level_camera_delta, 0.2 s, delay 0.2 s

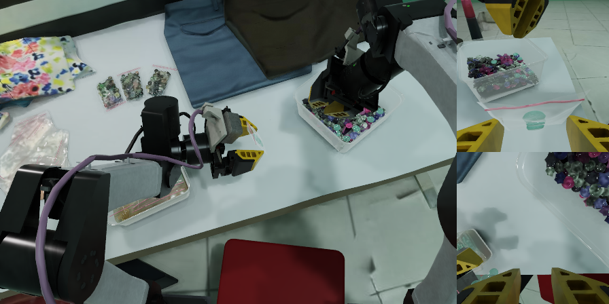R 102 596 370, -50 86 7, 84 50 -23, 24. L -28 623 316, 95 25 20, 21 -2 -98, 48. Camera 745, -11 90 43, 99 12 0

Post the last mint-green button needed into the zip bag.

R536535514516466476499 L500500500500500500496
